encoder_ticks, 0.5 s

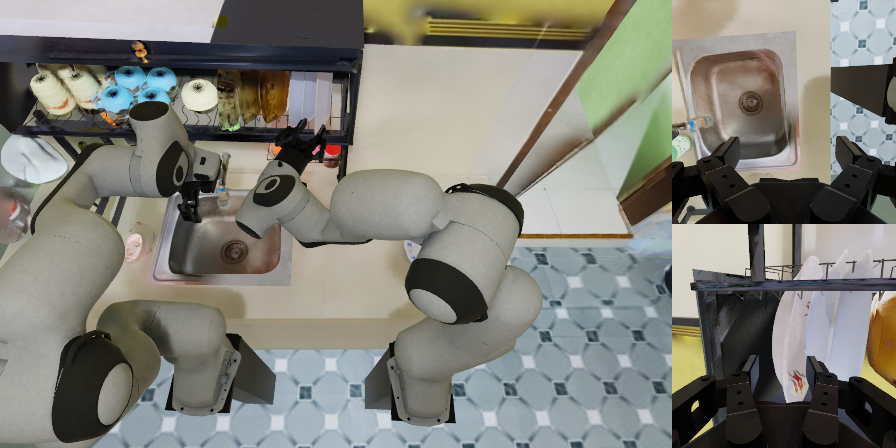R joints 17 2 39 -128 -100 98 -93, 508 27 608, 93 -36 2, 36 93 2, 43. L joints 0 -41 1 -154 1 114 46, 328 309 494, 0 0 -100, -100 1 0, 85. Camera -172 -46 1312, 49 0 -87, 4 -100 2
2242,2076,2494,586,910,3161,992,43,2044,1584,2059,291,2059,3341,2566,85

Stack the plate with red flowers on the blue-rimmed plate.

2220,2092,2473,608,880,3207,988,23,2044,1584,2059,291,2059,3341,2566,85
